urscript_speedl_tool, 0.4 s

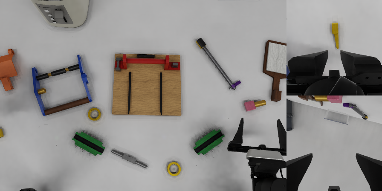R 328 635 78, 10 8 99, -97 23 8, 88. L -474 687 95, -1 100 1, -94 -1 -34, 26. Camera 759, 0 97 24, 100 0 0

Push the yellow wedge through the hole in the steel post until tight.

speedl(in_tool([0.000, 0.000, 0.000, 0.00, 0.00, 0.00]), a=5) # right
rq_move(0) # right
speedl(in_tool([0.013, 0.010, 0.026, 0.01, 0.02, -0.08]), a=5) # left
rq_move(176) # left
